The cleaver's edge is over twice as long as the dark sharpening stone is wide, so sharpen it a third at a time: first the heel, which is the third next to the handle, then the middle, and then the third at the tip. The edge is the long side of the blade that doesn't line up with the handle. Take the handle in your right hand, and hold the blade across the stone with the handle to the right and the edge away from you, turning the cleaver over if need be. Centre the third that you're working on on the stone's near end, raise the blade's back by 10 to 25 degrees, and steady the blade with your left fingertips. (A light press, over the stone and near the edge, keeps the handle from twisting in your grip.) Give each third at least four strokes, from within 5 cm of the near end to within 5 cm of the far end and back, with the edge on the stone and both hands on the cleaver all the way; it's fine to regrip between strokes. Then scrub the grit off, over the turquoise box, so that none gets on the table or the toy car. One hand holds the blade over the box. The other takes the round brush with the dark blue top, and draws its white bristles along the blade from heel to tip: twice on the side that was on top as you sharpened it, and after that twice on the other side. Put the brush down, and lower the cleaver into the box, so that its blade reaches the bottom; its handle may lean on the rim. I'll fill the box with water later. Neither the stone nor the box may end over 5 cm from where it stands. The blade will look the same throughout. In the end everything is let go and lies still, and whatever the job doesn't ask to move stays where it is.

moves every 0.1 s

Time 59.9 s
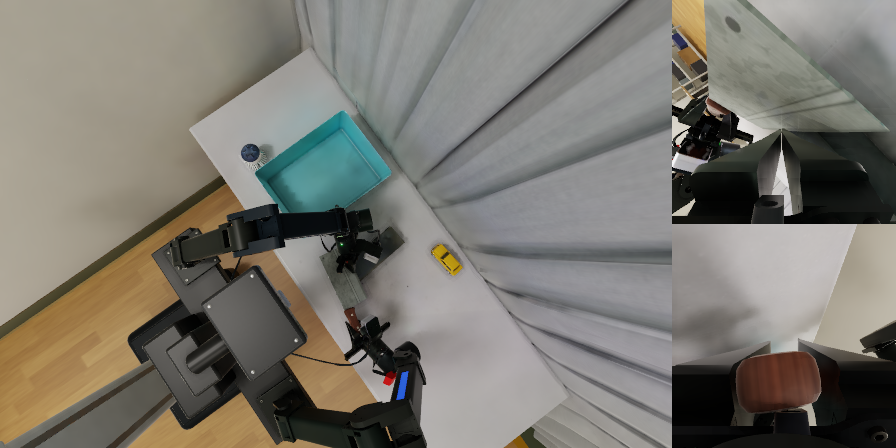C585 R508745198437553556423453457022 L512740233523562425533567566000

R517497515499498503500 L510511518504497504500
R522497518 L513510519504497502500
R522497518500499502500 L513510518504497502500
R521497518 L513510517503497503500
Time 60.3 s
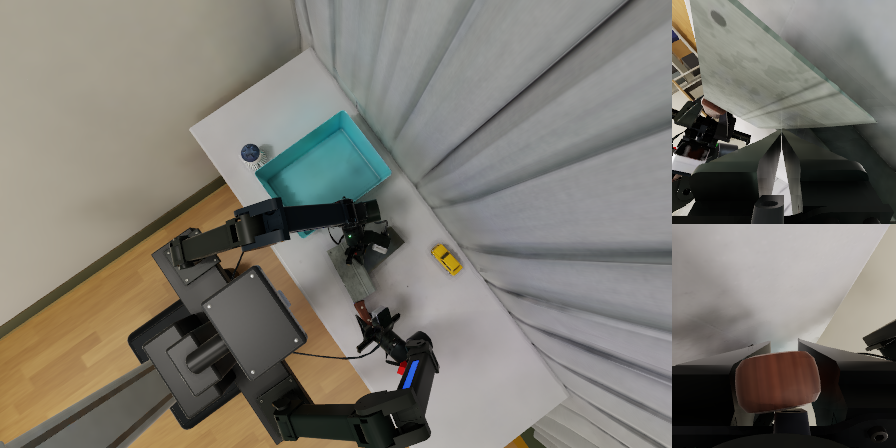C585 R516745203434554553424453454022 L519740240526563427532566568000

R521496518501499502500 L513510517503497503500
R521496519 L512509517502497503500
R521496519501500503500 L512509517502497503500
R521496520501500503500 L513509516502497503500
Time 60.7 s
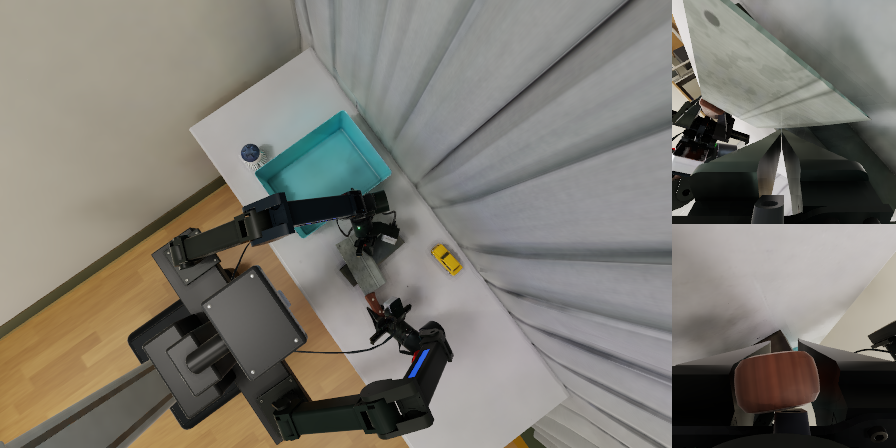C585 R525745209433554551426453452022 L526740246529564429530565570000

R520496520 L513510516502498503500
R520496520501500503500 L513510516502498503500
R520496520501500503500 L512509516502498503500
R519496520501501503500 L512509515502498503500
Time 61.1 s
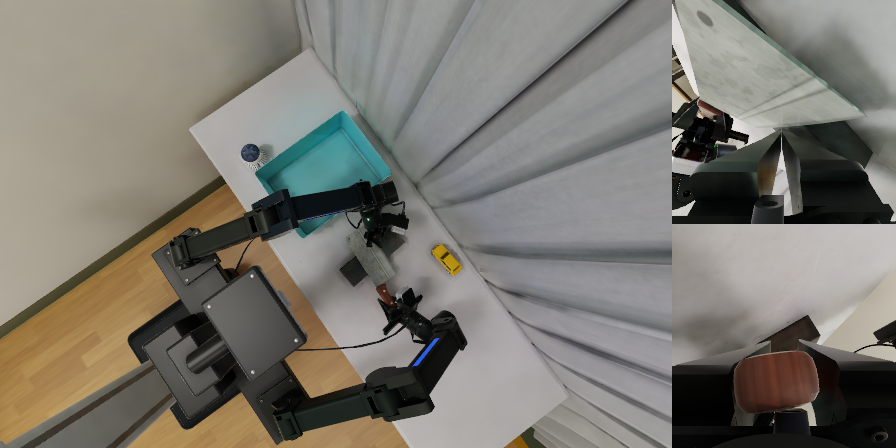C585 R533745215431554549427453450022 L534741253532564431529563572000

R519496520501501503500 L511509514501498503500
R514496516501501503500 L507509511501498503500
R508496512501502503500 L503509507501499503500
R503494506502503501500 L497504497501500501500
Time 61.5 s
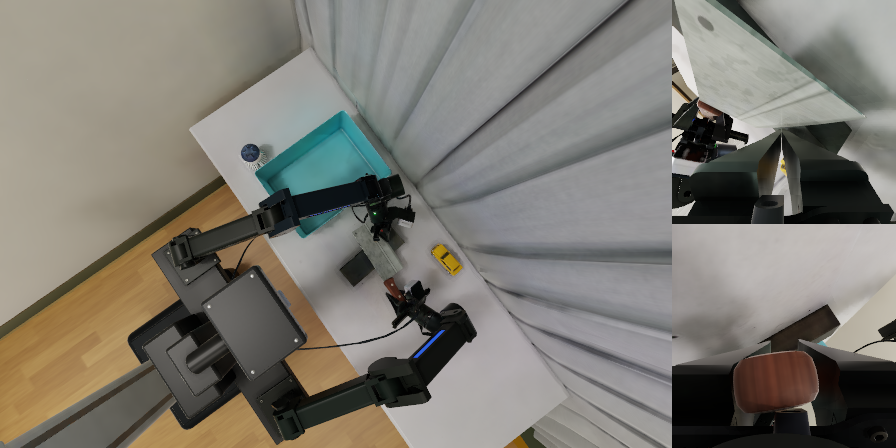C585 R538745219431554548428452450022 L538741257534564431528563573000

R500492502503503499500 L492500488502501498500
R493494496503503498500 L485501483502502499500
R488495492504504498500 L483502481
R485496490504505499500 L481504481500502502500
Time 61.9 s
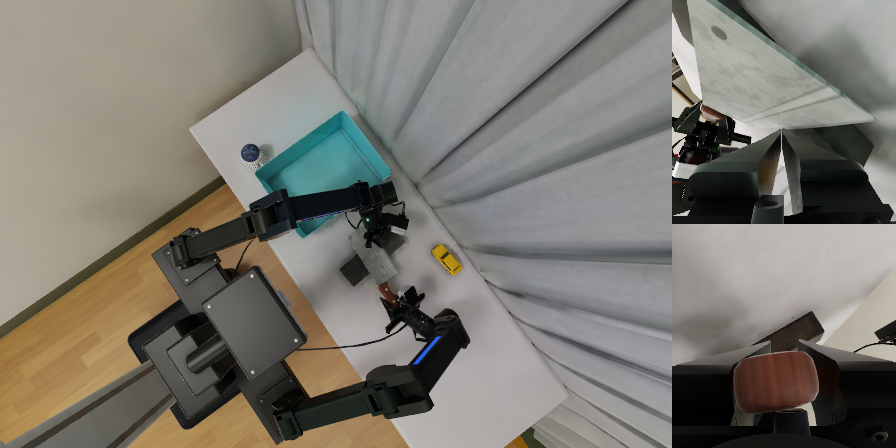C585 R533744215432555548427453451022 L532740251534565431531561573000

R485496491504505499500 L481504482500502503500
R485496491504504499500 L480504483500502503500
R484496491504504499500 L480504483
R483496491504504499500 L479504482500502502500
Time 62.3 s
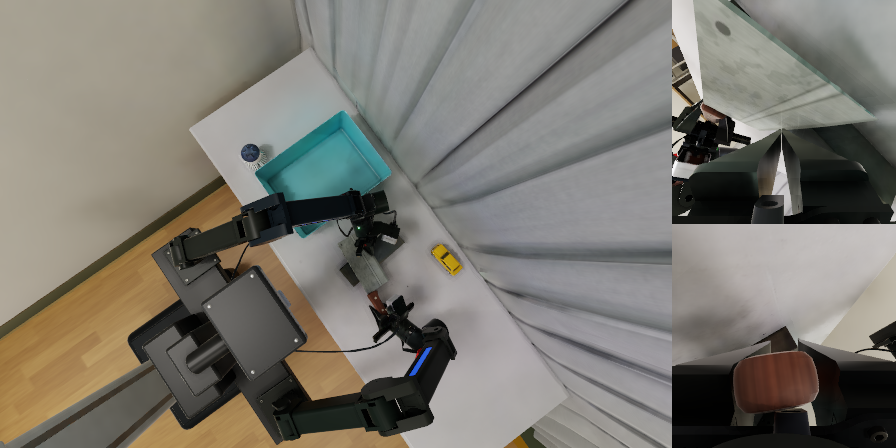C585 R524744209433555550426453452022 L525740245530565430532562572000

R483496491504505499500 L480504482500502502500
R483496491504505500500 L479504483501502502500
R483496491504505500500 L479504483501502502500
R483496492504505500500 L480504483501503503500
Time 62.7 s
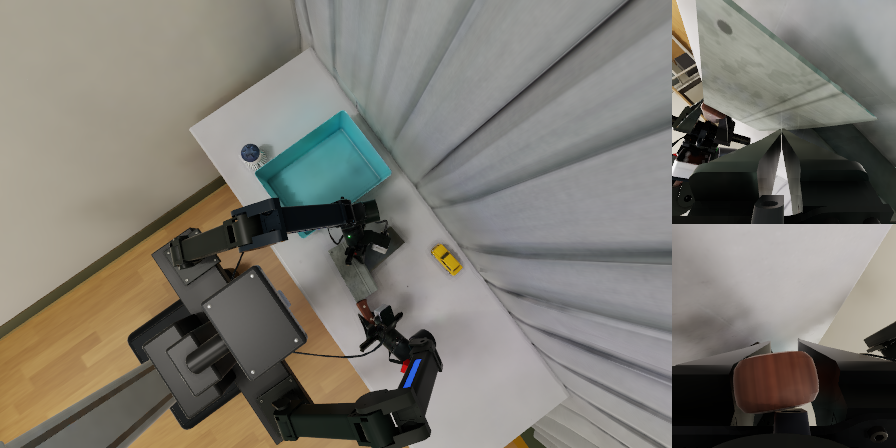C585 R516744203435555552424453455022 L517740239527565429533563570000

R483497492504505499500 L479505483500503503500
R482497491504505500500 L478505483501503503500
R481496491504505500500 L478504482501503502500
R486496494504505500500 L483505486501502502500
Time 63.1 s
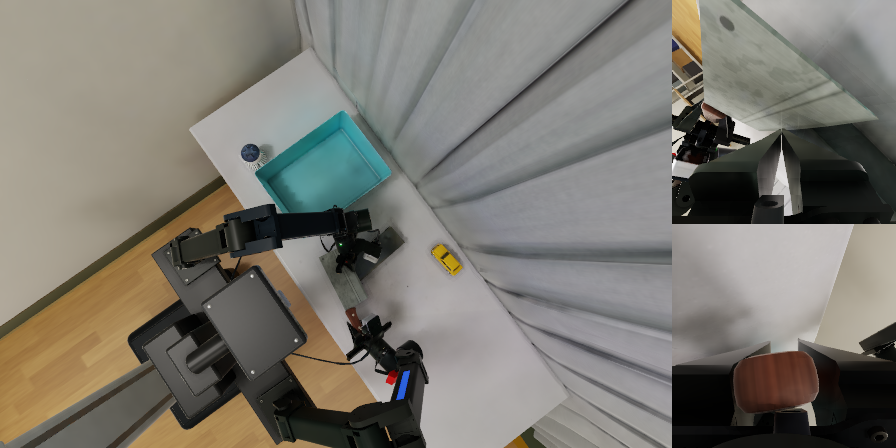C585 R508744197437555554423453458022 L510740233524565428535564569000

R492497498504504499500 L487504490
R500498506504503502500 L496508501501500504500
R505498510502501505500 L503512510500498507500
R514497516502500504500 L509511515500497506500
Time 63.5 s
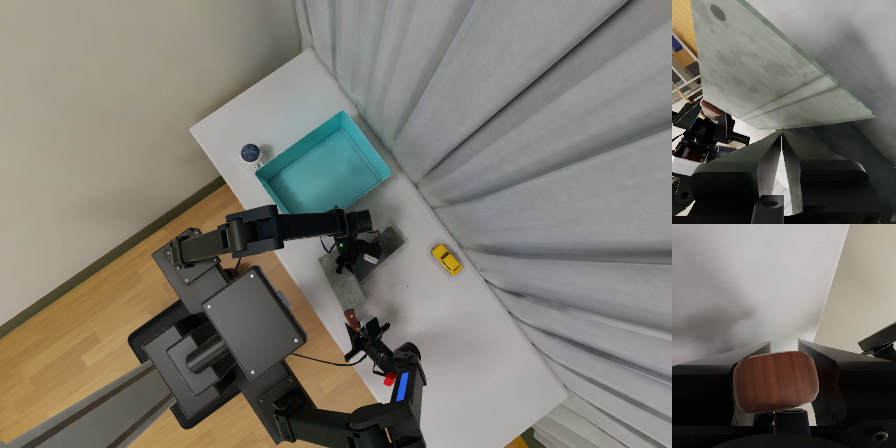C585 R508745197436554555423453457022 L512740233523564427533566568000

R518496519502500503500 L511510517501497504500
R522496520502500502500 L513509517503497503500
R522496520502500503500 L513508517503498502500
R522496521501500503500 L513508516503498502500
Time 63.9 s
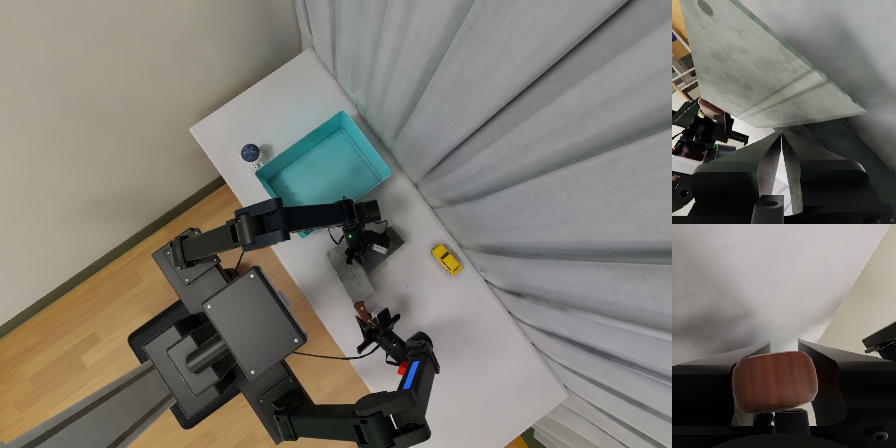C585 R516745203434554552425453454022 L519741240526564428531565569000

R521496521501500503500 L513509516502497502500
R521496521501501503500 L513508516502497502500
R521496520502501503500 L513508515501497503500
R521496520502501503500 L513507515501498503500
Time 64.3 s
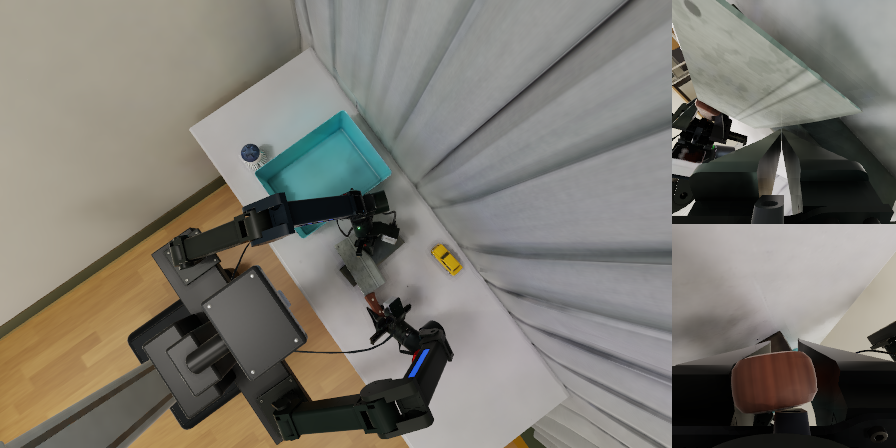C585 R525745209433554550426453452022 L526741246530565430530564571000

R521496520501501503500 L512507515501498503500
R520496521501501503500 L512507515501498503500
R520496521501501503500 L512507515500498503500
R520496520501501503500 L512507514500498502500
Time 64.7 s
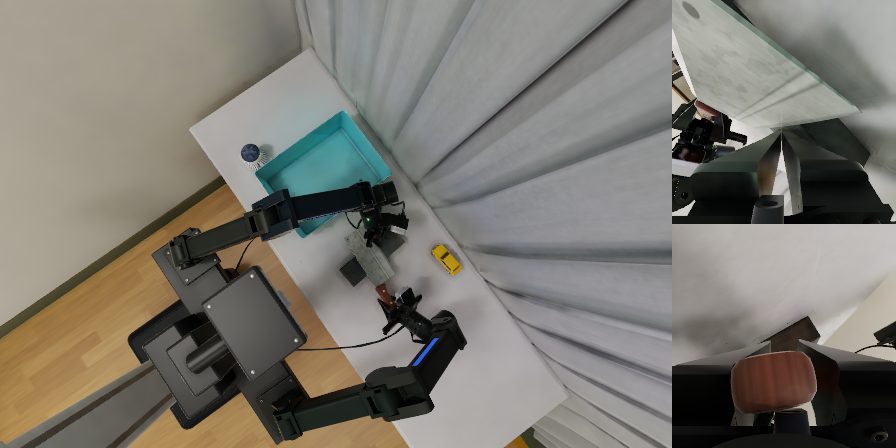C585 R533745216431554548427453450022 L534741253532565431529563572000

R519495519501501503500 L512507514500498502500
R514496516501502503500 L508507510500498503500
R509496512501502503500 L503507506500499504500
R504493506502503501500 L497502496501500501500
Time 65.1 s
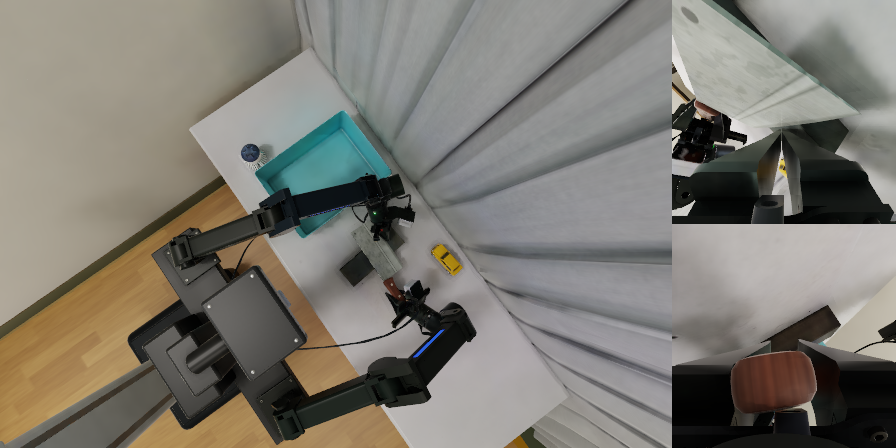C585 R538745219431554547428452449022 L538741257534565432528562573000

R501492502504503499500 L491497487501501498500
R494493496504504498500 L486499482501502499500
R490495493504505498500 L484500479
R487496491504505499500 L481502479499502502500
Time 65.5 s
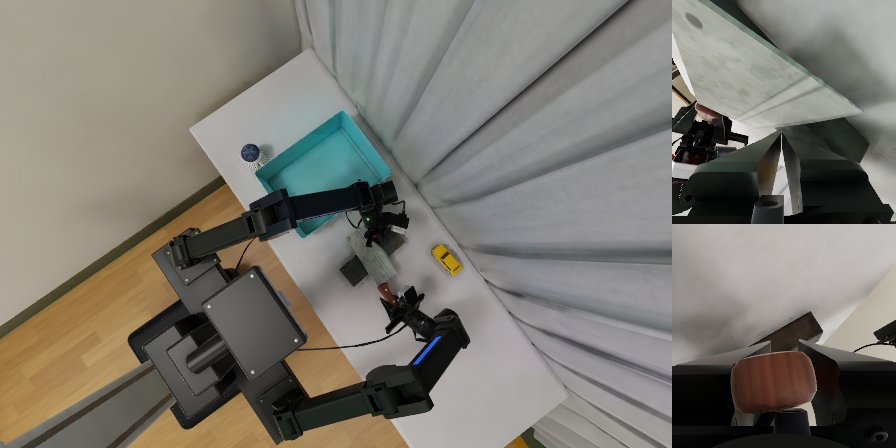C585 R532744215431555548427452450022 L533740252534565432531560574000

R486497492504505499500 L479503480499502503500
R485497492504505499500 L479503479499503503500
R485497492504505499500 L479503480499503503500
R485497492504505499500 L479503480499503502500
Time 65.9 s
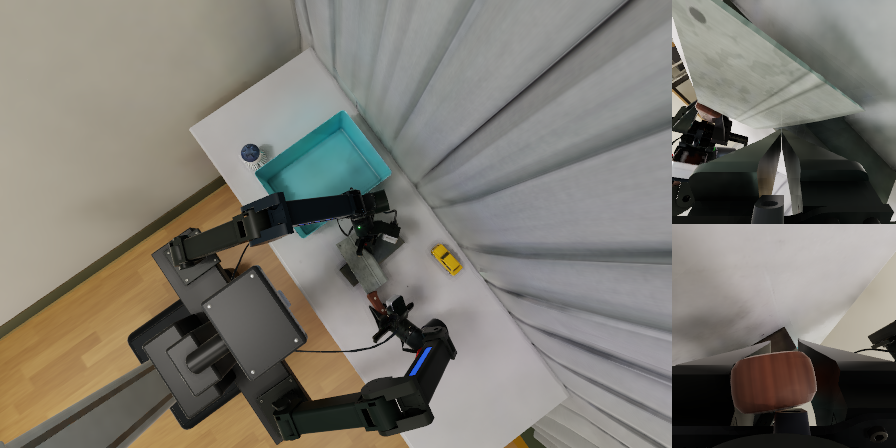C585 R524744209433555549426452452022 L525741246531565431531562572000

R485496492504505499500 L479503480499503502500
R484496491504506499500 L479502479499503502500
R484496491504506499500 L478502479499503502500
R484496492504506500500 L478502480499503502500
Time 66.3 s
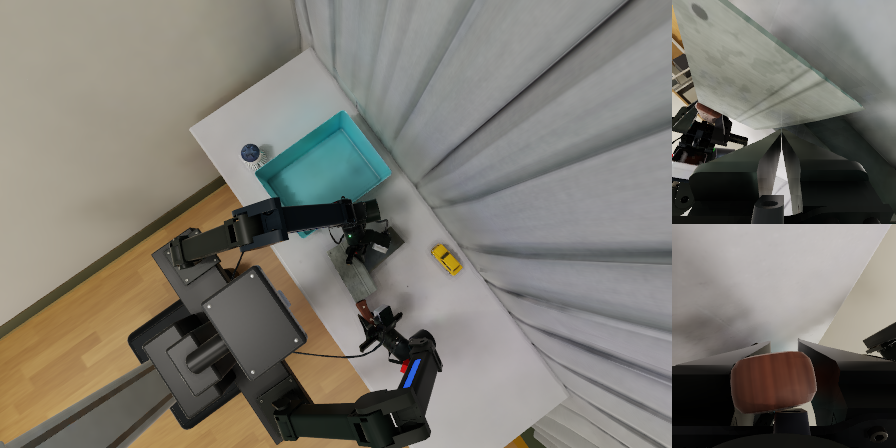C585 R516744202435555551424453455022 L518741239528566430534562571000

R484497493505506500500 L478502481499503503500
R483497492505506500500 L478503480499503503500
R483496492505506499500 L478502480499503503500
R488496496505505499500 L482502484500502502500
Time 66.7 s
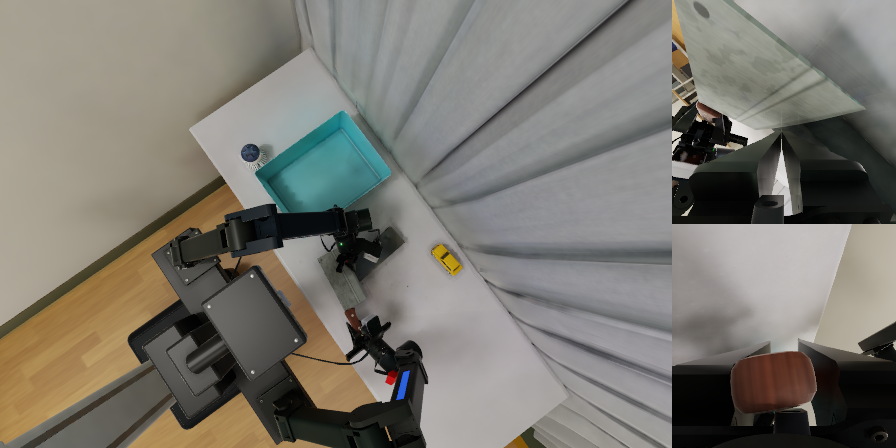C585 R507744196436555554423453457022 L511741233524566428535563569000

R493496500505505499500 L486502488
R499495504504504500490 L493488494499500504500
R502493506504503502490 L498473498499500505500
R503493507503503502490 L499476498499500504500
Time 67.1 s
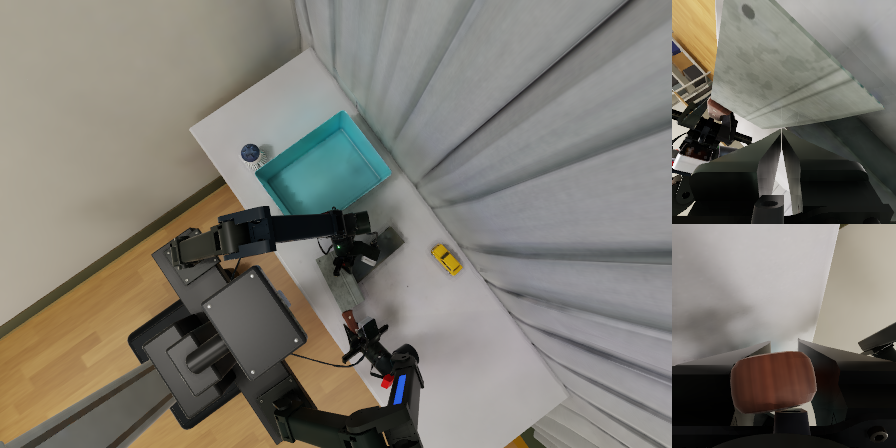C585 R506744196438555556422454458022 L509736232522566428533564569000

R500495504502502502490 L500488498
R499497503501502502490 L498500498
R499497503501502502490 L498501498
R499497503501502502490
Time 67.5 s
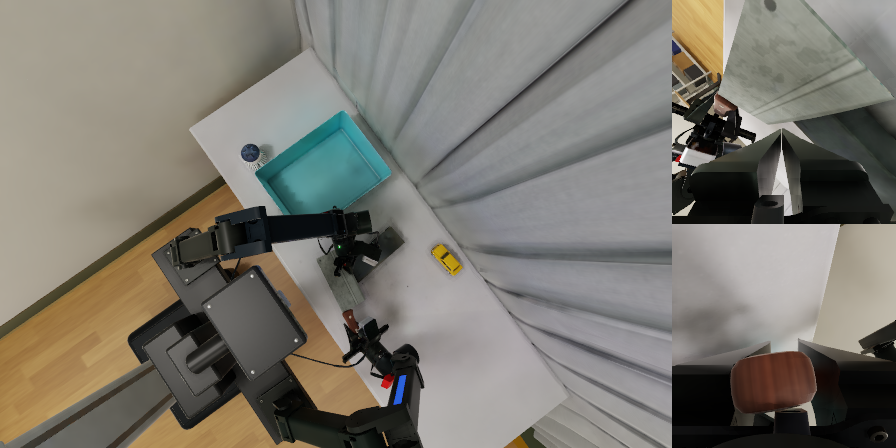C585 R506743196438554557422454458022 L509734232521566428533564569000

R499497503
R499497502
R499498501
hold
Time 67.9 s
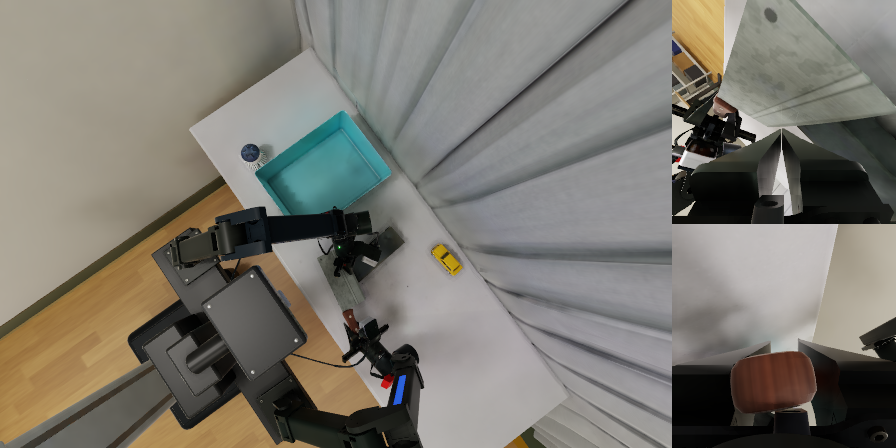C585 R506743197438553558422454459022 L509734232521566428533564569000

hold
hold
R502505501499501500490 L499511499
R504510502498501500490 L498523499
R504510502 L497524499
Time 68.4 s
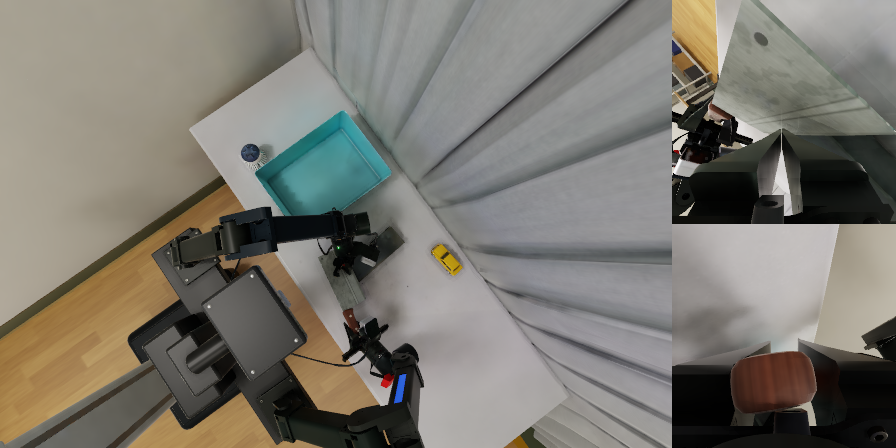C585 R506744197438553557422452460022 L508739231521566428533565569000

R503508502 L499516501
R503503502501500499504 L498513503
R504503502 L496516504502499502500
R505501504500500501500 L500514509503499504500
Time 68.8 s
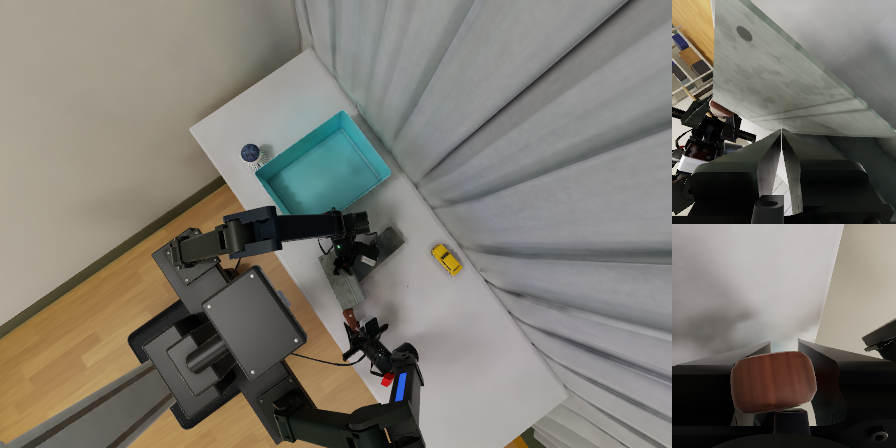C585 R506745197437553557422451460022 L510740231523562425535567565000

R506499505499499502500 L503512513504498505500
R514499511 L507512518505498505500
R520499514500498500500 L511512521506497503500
R524499517500498500500 L514511522505497502500
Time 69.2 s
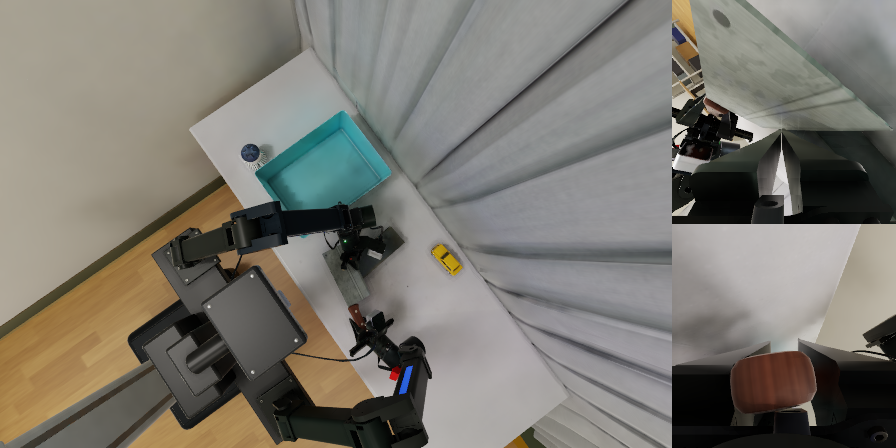C585 R511744201435553555424449459022 L515740235525562425532567566000

R524499517501498500500 L514510521505497503500
R524499517501498500500 L513510521505497503500
R524498517501498500500 L512510520504497503500
R524498518 L513510520504497503500
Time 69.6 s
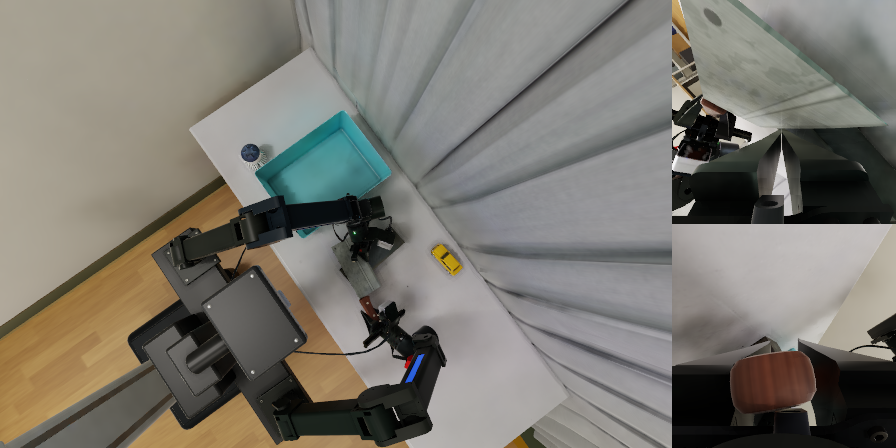C585 R520744207433553552426449457022 L523740242528562427531566568000

R523498518501499500500 L513510520504497503500
R523499518501499500500 L512510520504498503500
R523499518502499500500 L512510520503498503500
R523499518502499500500 L512510519503498503500
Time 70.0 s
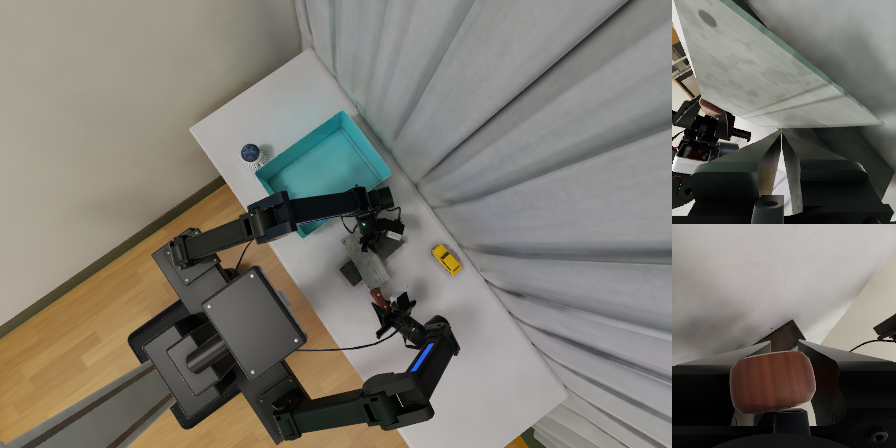C585 R528744213432553550427449455022 L530740248531562428530565570000

R523499518501499500500 L512509519503498503500
R522499518501499500500 L512509519503498503500
R522499518 L511510519503498503500
R516498514 L506510514503498503500
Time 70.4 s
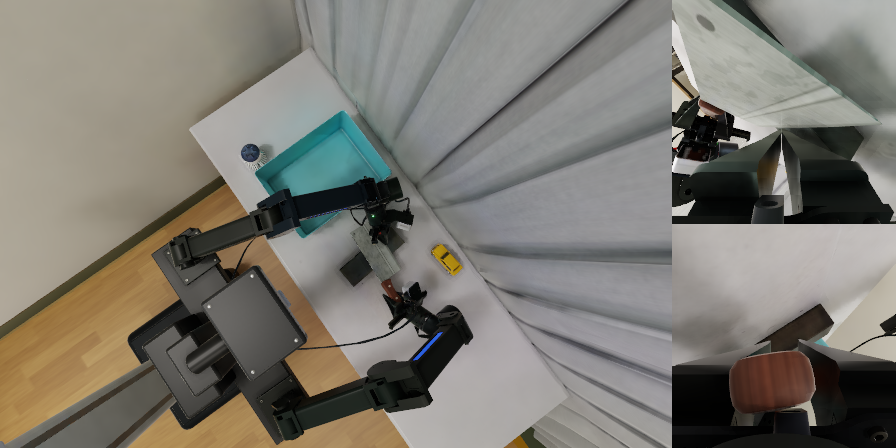C585 R536744219431553549428449453022 L537740255534563430529564571000

R511499510501500500500 L502510510503499504500
R506497504503500498500 L496505500503500502500
R503495500504501496500 L490500492503501499500
R495496494504502496500 L484501486503502500500
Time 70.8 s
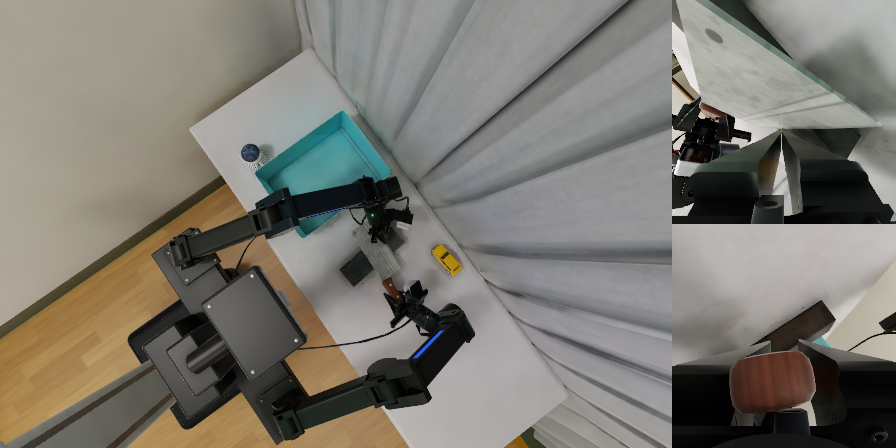C585 R536744219430553548428448453022 L536740254534563431529563572000

R491497490504502495500 L483503484503502500500
R488498488504503496500 L481504484502502502500
R487499489504503496500 L480505485502502502500
R487499490504503496500 L480505485502502502500
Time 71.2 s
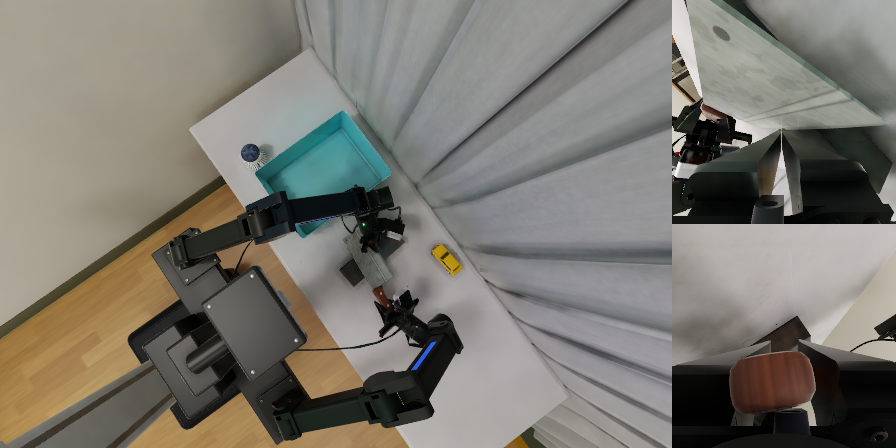C585 R528744212432554550427449455022 L529740247532564430531563571000

R487499490504503497500 L480505485502502502500
R486498489504503497500 L480504485502502502500
R486498489504503497500 L479504485502502502500
R486498489504503496500 L479504485502502502500
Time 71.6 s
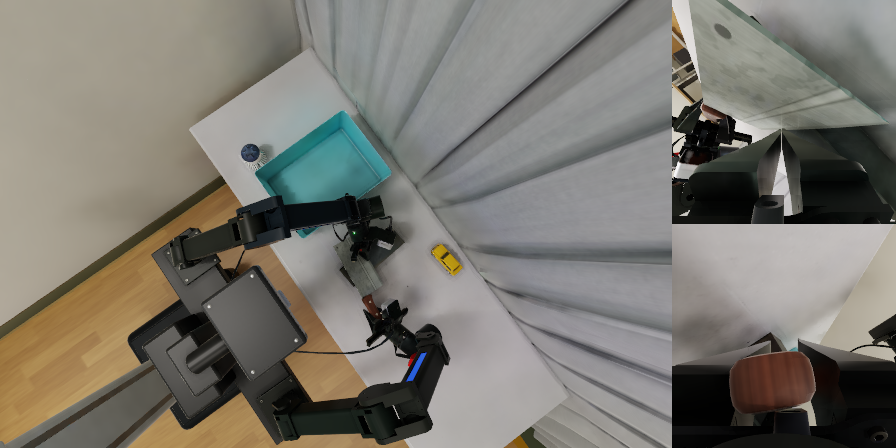C585 R520744206433554551426449457022 L521740241529564429533563570000

R486499490504503496500 L479505485502502502500
R485499490504504497500 L479505485502502503500
R485499490504504497500 L479505486502503503500
R484499490504504497500 L479505485502503503500
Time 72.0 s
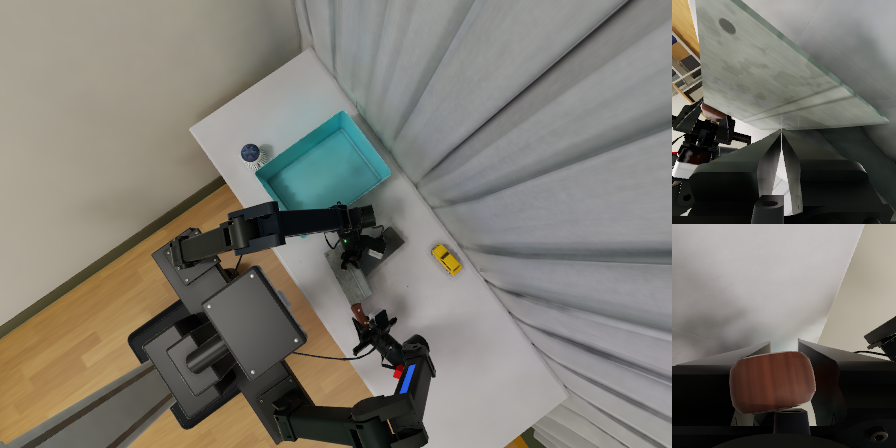C585 R511744200435555553424450460022 L514740235526564428534564569000

R484499490504504497500 L478505486502503502500
R489499493504504497500 L483505489502502502500
R494499496504503497500 L487505492502502502500
R503500504503501500500 L496509503502500504500
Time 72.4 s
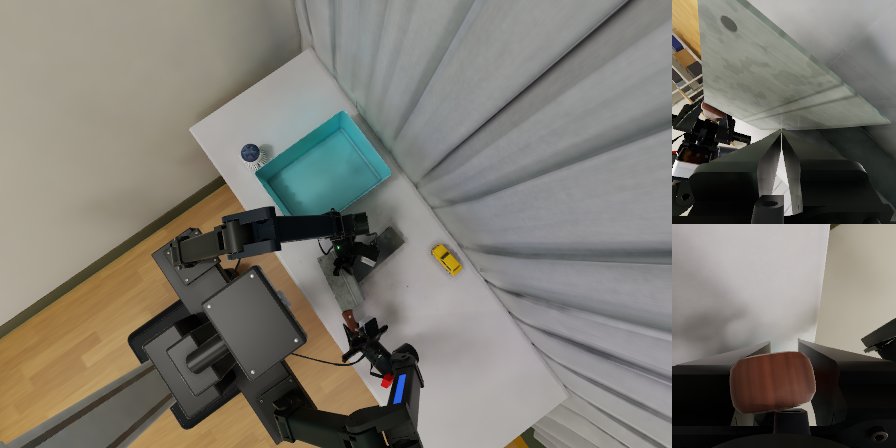C585 R506744196437555555422450462022 L510740231524564427535565567000

R508501509502500502500 L503513513502498507500
R516500514502499502500 L509512518502497506500
R521500517502498501500 L511510520503497504500
R524499519 L513509520504497502500
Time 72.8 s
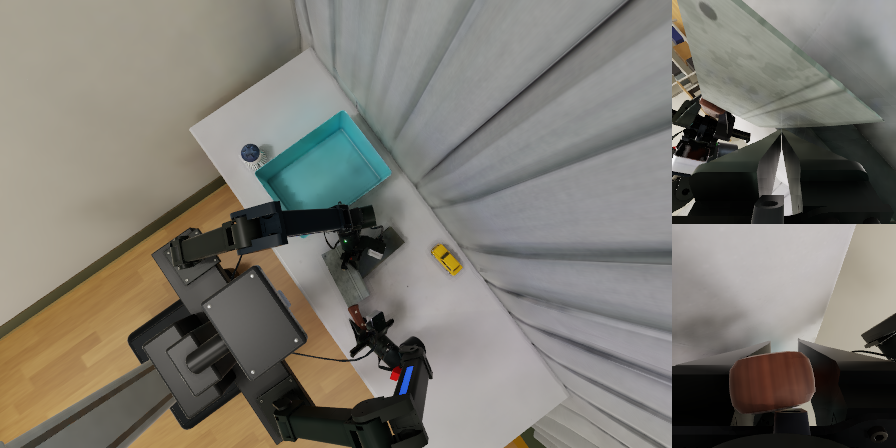C585 R511744200435553554425449459022 L515740236525562426532567567000

R525499519502498499500 L513509520504498502500
R524499519 L513509520504498503500
R524499518502499500500 L513509519504498503500
R524499518502499500500 L512509519503497503500
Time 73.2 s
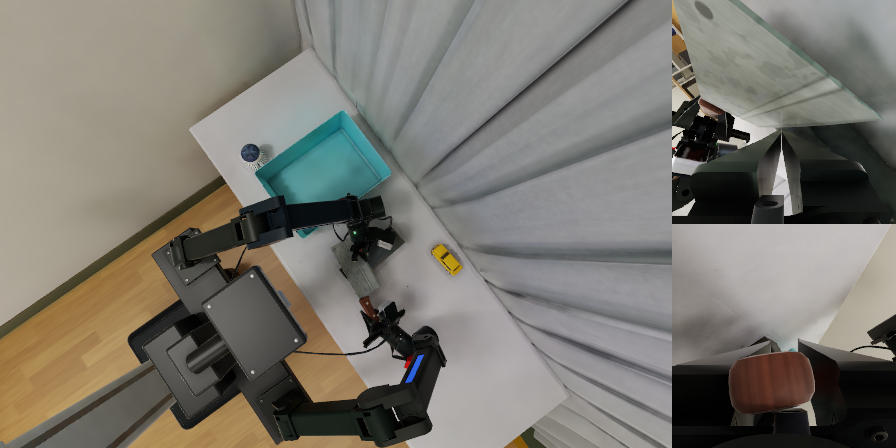C585 R520744206433553552426449457022 L523740242528563427531566569000

R524499518501499500500 L512509519503497502500
R523499519501499500500 L513509519503497503500
R523499519501499500500 L513509519503498503500
R523499518 L512509519503498503500
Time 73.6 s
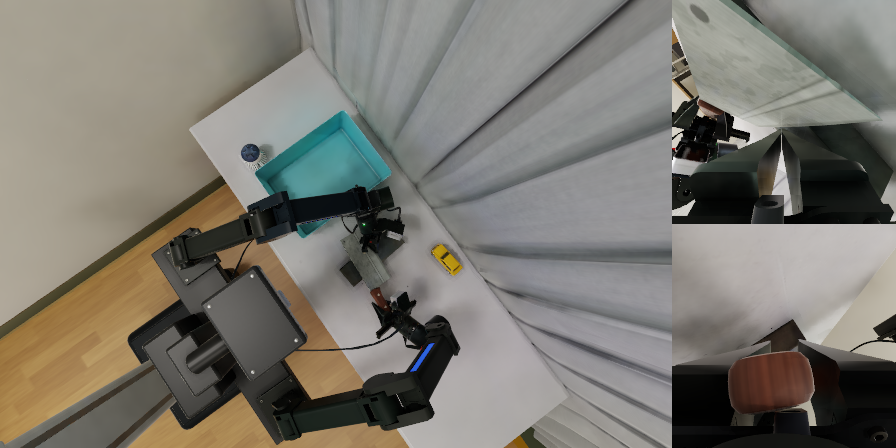C585 R528744213432553550427449455022 L530741249531563429529565570000

R523499518502499500500 L512509519503498503500
R522499518 L512510518503498503500
R521499518501499500500 L511510518503498503500
R517498514 L507509515502498503500
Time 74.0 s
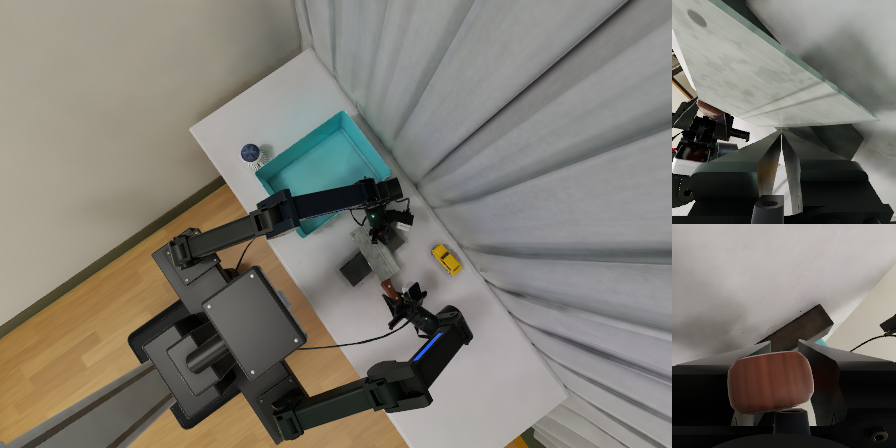C585 R536744219431554549428449453022 L537741255534563430529564572000

R512499511 L502510511502499504500
R506497504502501498500 L495504499503500502500
R502495500504501496500 L490500491504501499500
R496496494504502496500 L485501486503502499500
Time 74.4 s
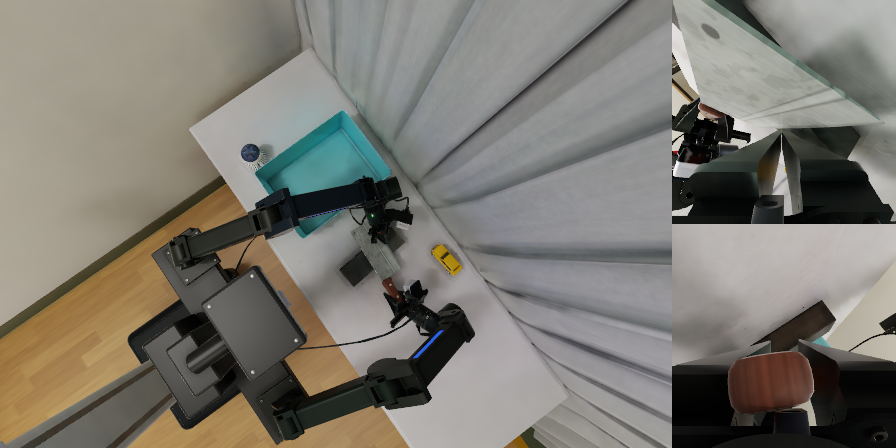C585 R536744219431553548428448453022 L536740254534564431529562572000

R491497490504502496500 L484502484502502500500
R488498488504503496500 L481503484501502502500
R487499488504503496500 L480504485501502502500
R487499489504503496500 L479504485502502502500
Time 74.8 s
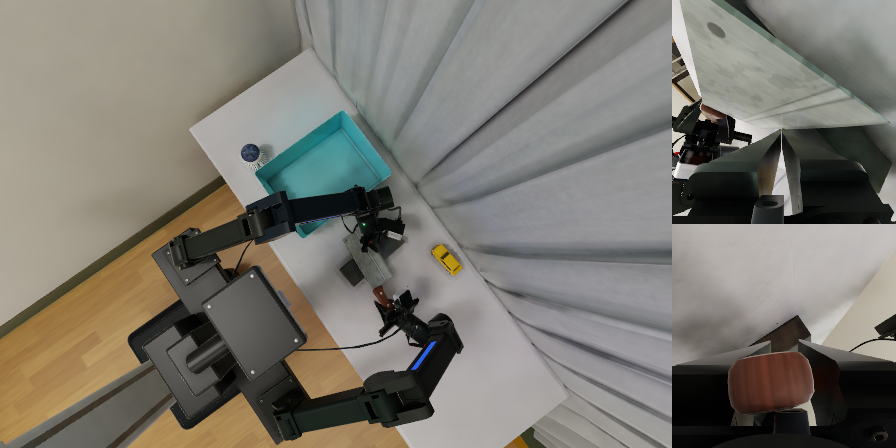C585 R528744212432554550427449455022 L529740247532564430531563571000

R486499489504503496500 L479504485502502502500
R486498489504503496500 L480504485502502502500
R486499489504503497500 L480505485502502502500
R486499489504503497500 L479505485502502502500
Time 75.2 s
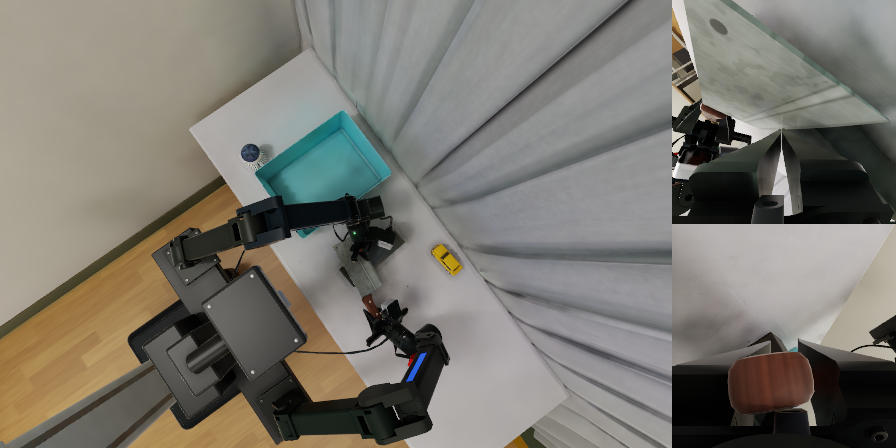C585 R520744206434554551425449457022 L522740241529564429533563570000

R486499489504503497500 L479505486502502502500
R485499489504503497500 L479505485502503503500
R485499489504504497500 L479505485502503503500
R484499489504504497500 L478505486502503503500
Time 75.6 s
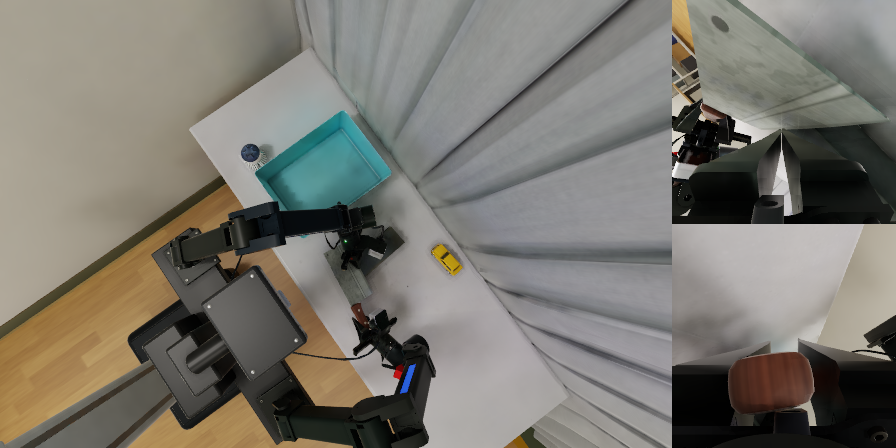C585 R511744200435554554424449460022 L514740235526564428534564569000

R484499490504504497500 L478505486502503502500
R489499493504503497500 L483505489502502502500
R495499496504503497500 L487505493502501502500
R500498501504502498490 L494490499502500503500
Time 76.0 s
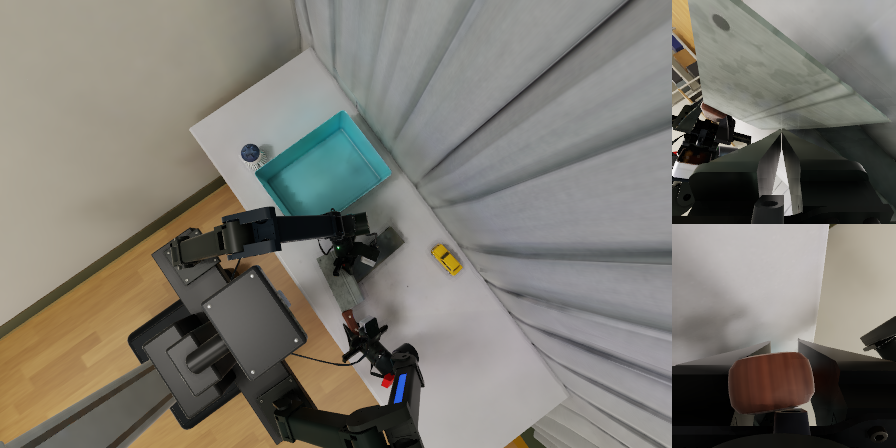C585 R505744196437554556423449462022 L509740231523564427535565568000

R502496503503501499490 L499475503502500505500
R503496504503501499490 L501478503501500504500
R502499501 L501489502
L498500502
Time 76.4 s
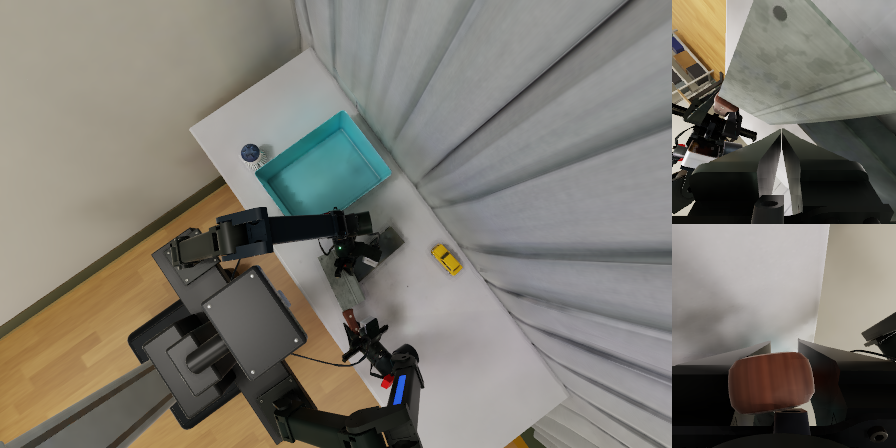C585 R506742197438553558422450462022 L509734231521565427532566568000

L499500502
L500500502
hold
hold
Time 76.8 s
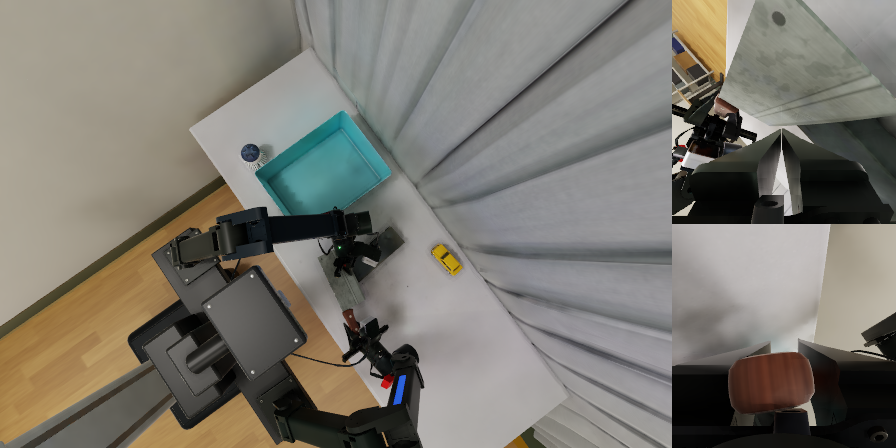C585 R506742197438553558422451461022 L509734231520566427532566568000

hold
hold
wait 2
R504506500500500498490 L498512500
R507511501501500497490 L497523499500499499500
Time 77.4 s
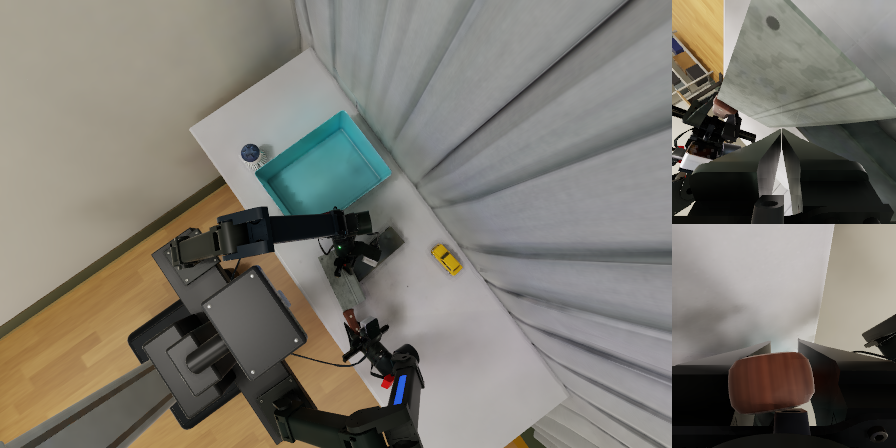C585 R507743197439553558421452461022 L509736231521566427533565568000

R506511500 L497524500
R503507500 L500517501
R502502501500500499504 L498515502
R502502501 L495516503
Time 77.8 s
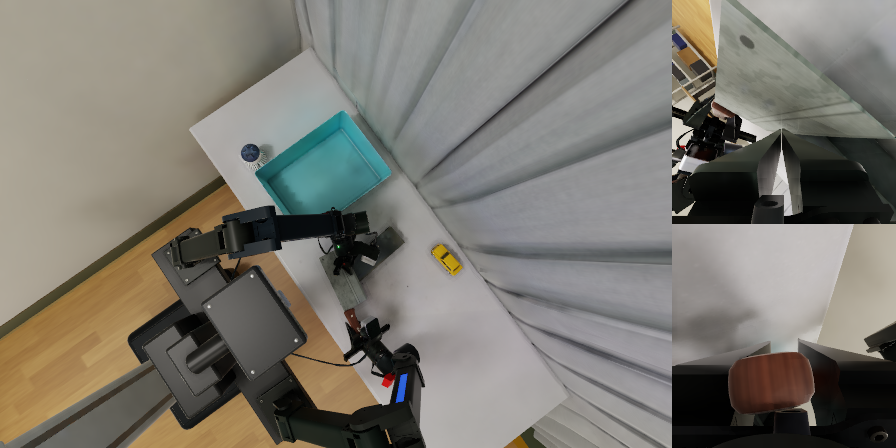C585 R507745197439554558421454460022 L509739231524562425535566566000

R502500503499500502500 L499514507503499504500
R503498506498499504500 L503513511504499506500
R511497511499498503500 L508513516505498505500
R517498515 L510512518504497504500
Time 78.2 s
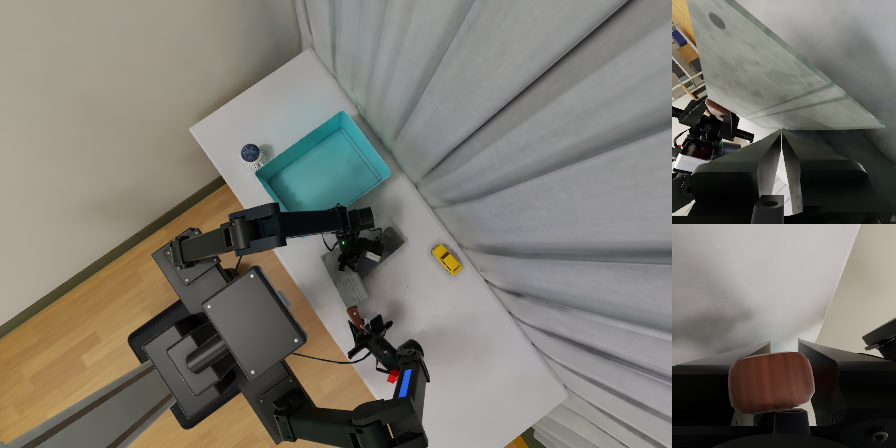C585 R510745199436553556423451458022 L514740234524562425533567566000

R521498517500498501500 L513511519504497503500
R522497518 L513510519504497503500
R522497518500499501500 L512510518504497503500
R522496518500499501500 L512510518503497503500
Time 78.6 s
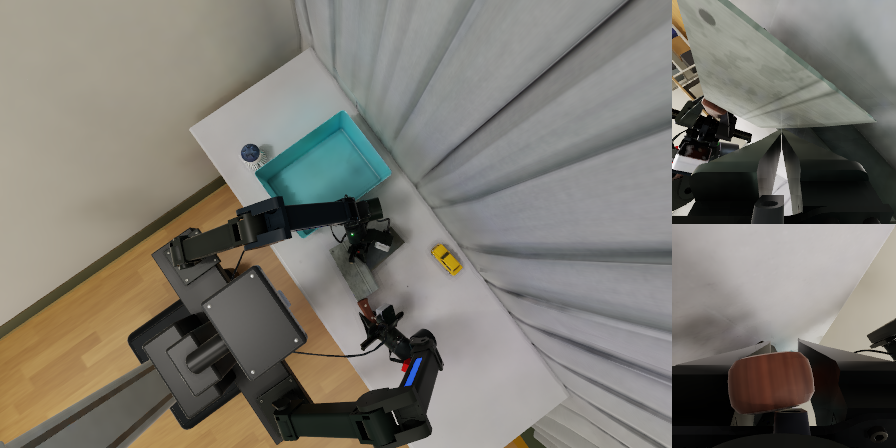C585 R519745205434554553425451456022 L521740241528563427532566568000

R522497519 L513509518503497503500
R522497519500499502500 L512509517502497503500
R521497519 L512509516502497503500
R521497519501500502500 L513510516502498503500
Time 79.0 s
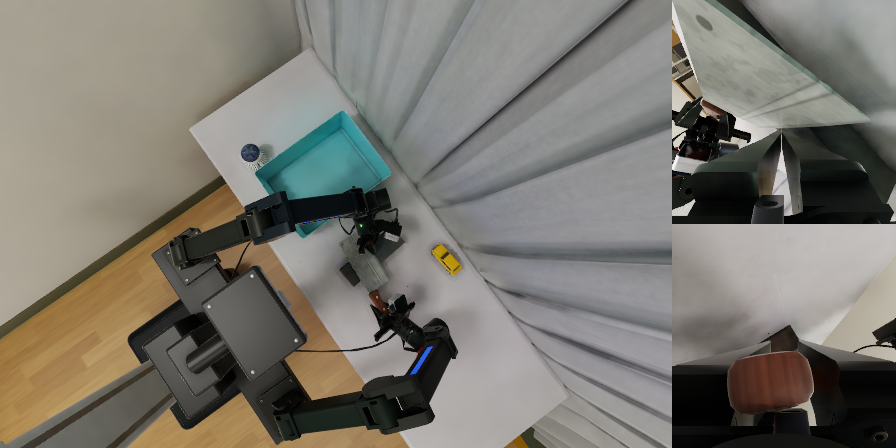C585 R527745211433554550426451454022 L528740247531563429530565570000

R520497519501500501500 L512510516502498504500
R520497519 L512509516502498504500
R520497519500500502500 L511509516502498503500
R520497519500500502500 L511509515502498503500
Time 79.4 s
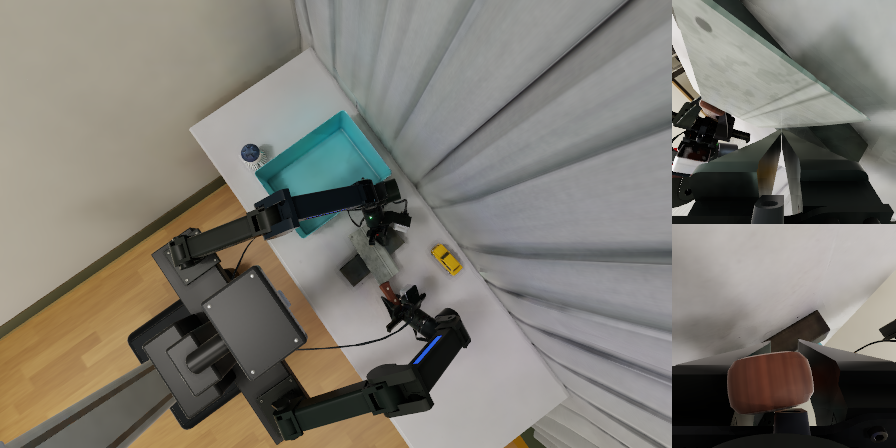C585 R536745217432554549427451452022 L536740254534563430529563572000

R514497515 L507510512501498504500
R509497511 L503510507501499504500
R504495505502501500500 L496505497502500502500
R501493501503502497500 L491500488503501499500
